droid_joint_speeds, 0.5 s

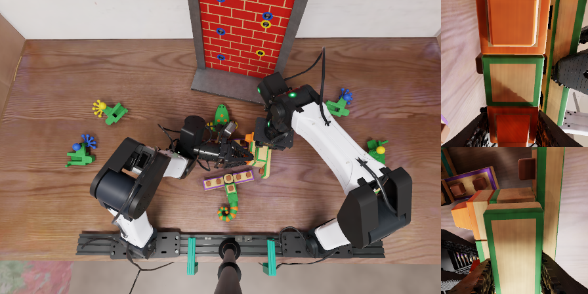R joints 25 95 77 -69 -11 34, 271 -97 137, -3 18 -98, -17 -97 -17, 31. L joints -28 108 35 46 70 -68, 239 -52 104, -15 -97 -17, 1 -17 99, 30. Camera 0 21 873, 34 1 -94, 0 -100 -1

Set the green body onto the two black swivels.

[0.00, 0.01, -0.01, 0.01, 0.00, 0.00, 0.79, 0.00, 0.00, 0.00, 0.00, -0.01, 0.00, 0.79]
